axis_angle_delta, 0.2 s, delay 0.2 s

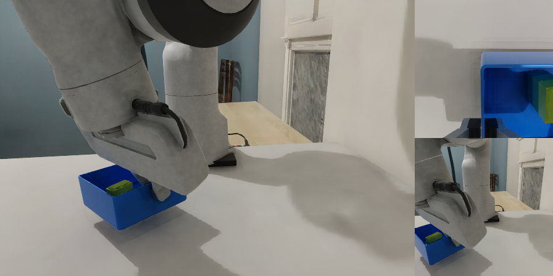R 269 -52 66, -17 26 -95, -76 -65 -4, 3. Camera 601 -3 233, -95 5 -30, 6 100 -3

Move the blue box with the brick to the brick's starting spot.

position: -4.2 -6.5 0.1; rotation: -0.41 0.91 0.12 2.3; gripper: 0.0
